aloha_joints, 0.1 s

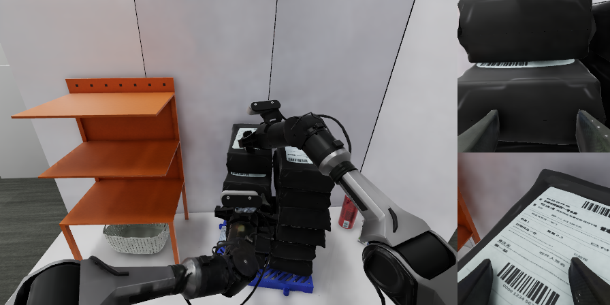R joints 22 108 -123 1 47 -3, 511 -102 417, 82 36 -45, 40 -92 0, 55. L joints -59 113 -84 -70 -55 61, 392 -84 309, 98 -22 -3, -22 -98 -2, 58. Camera -90 -22 683, 89 -2 -45, -3 -100 -1
[-1.037, 1.973, -1.460, -1.225, -0.953, 1.059, 0.58, 0.392, 1.877, -2.155, 0.015, 0.815, -0.050, 0.55]

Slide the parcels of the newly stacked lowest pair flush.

[-1.037, 1.973, -1.460, -1.225, -0.953, 1.059, 0.58, 0.390, 1.878, -2.128, 0.006, 0.818, -0.045, 0.55]
